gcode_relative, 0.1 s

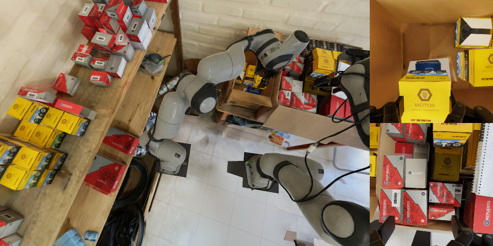R 370 -414 409, 17 -2 -99, -8 -100 0, 86. L 507 -211 213, 1 6 -100, 99 -16 0, 63. Camera -48 129 1054, 25 11 -96, 15 -99 -7

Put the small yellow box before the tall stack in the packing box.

T1 G91 G1 X0.0 Y0.0 Z0.0 A0.0 B0.0 C0.0 S86.4
T2 G91 G1 X0.2 Y0.0 Z-7.5 A0.0 B0.0 C0.0 S63.9
